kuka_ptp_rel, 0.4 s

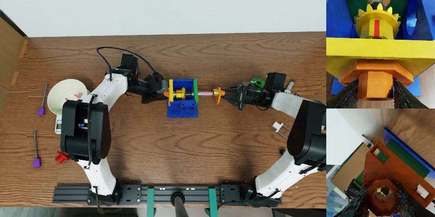R joints -13 115 59 -12 -68 64, 395 -189 81, 37 86 -35, -71 2 -70, 27. L joints -9 117 79 -39 52 74, 386 59 96, 2 -80 -60, -100 -3 1, 27. Camera 68 33 799, 34 4 -94, 0 -100 -4

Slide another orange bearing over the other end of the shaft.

R: PTP_REL {A1 0.10, A2 0.08, A3 -0.09, A4 0.39, A5 0.04, A6 0.28}
R: GRIP(0.0)
L: GRIP(0.0)
